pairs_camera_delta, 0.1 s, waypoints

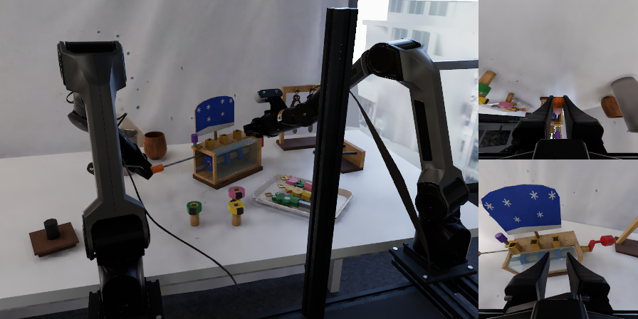R 41 -83 1154, -58 15 80, 79 -15 60, 28. L -243 34 1037, 40 59 70, -70 -30 65, 17. Camera 528, 0 -92 -40

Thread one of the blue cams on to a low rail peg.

R: position x=-59 y=+27 z=-49 rotation rx=-6.0 ry=-4.3 rz=-7.8 grip=-1 | L: position x=+4 y=-9 z=+12 rotation rx=+0.9 ry=-1.1 rz=+0.3 grip=-17
